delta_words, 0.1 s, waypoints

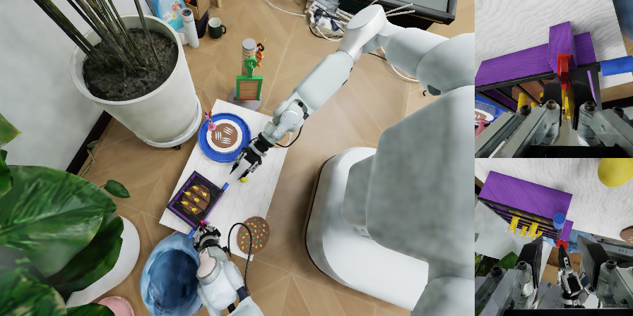R -9 753 156, -62 55 -57, 78 31 -55, 36. L -127 771 -28, -30 86 41, -81 0 -58, 6. Camera 1068, 0 96 29, 100 0 0

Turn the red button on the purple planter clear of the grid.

R up 1 tipaway 0 open 1 L near 2 cw 21 close 6
